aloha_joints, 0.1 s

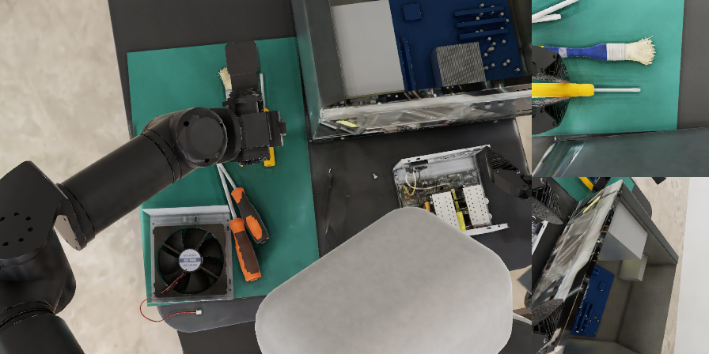R joints 59 -8 -47 -159 -29 44 33, 260 -335 252, 77 22 -60, 26 -96 -2, 92. L joints -66 22 -99 -83 128 23 52, 417 -26 31, 20 -19 -96, -23 -96 14, 18. Camera 151 62 1157, 16 -5 -99, -32 -95 0
[-1.144, 0.381, -1.720, -1.448, 2.231, 0.409, 0.899, 0.19, 1.028, -0.137, -0.829, -2.772, -0.499, 0.767, 0.578, 1.00]

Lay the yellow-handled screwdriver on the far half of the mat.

[-1.136, 0.371, -1.730, -1.424, 2.216, 0.413, 0.877, 0.35, 1.028, -0.137, -0.829, -2.772, -0.499, 0.767, 0.578, 1.00]
